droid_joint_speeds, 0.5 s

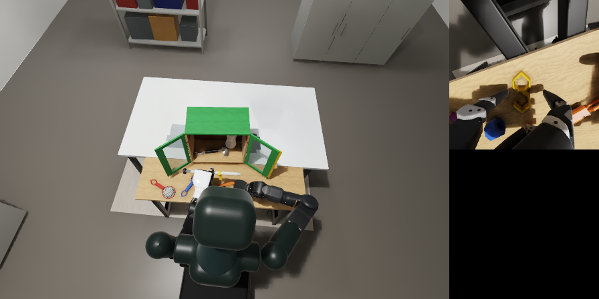R joints -54 -42 65 -26 -34 -1 51, 315 -82 33, 2 0 -100, 32 95 1, 47, tips 22 63 204, 18 128 202, 3 69 135, -20 76 137, -43 84 138. L joints -7 -5 -23 -38 104 9 -28, 395 60 171, 74 -39 -55, 61 5 79, 15, tips 7 93 183, 9 131 179, 20 97 133, 42 104 129, 65 111 125. Camera -82 -16 1277, 49 2 -87, 9 -100 2

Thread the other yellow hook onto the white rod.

[0.07, 0.02, 0.04, 0.09, -0.10, -0.06, -0.09, 0.98, -0.001, 0.013, -0.001, -0.002, -0.021, -0.001, 0.000, 0.000, 0.000, 0.000, 0.000, 0.000, 0.000, 0.000, 0.000, 0.00, 0.00, 0.00, 0.00, 0.00, 0.00, 0.00, 1.00, 0.000, 0.000, 0.000, 0.000, 0.000, 0.000, 0.000, 0.000, 0.000, 0.000, 0.000, 0.000, 0.000, 0.000, 0.000]
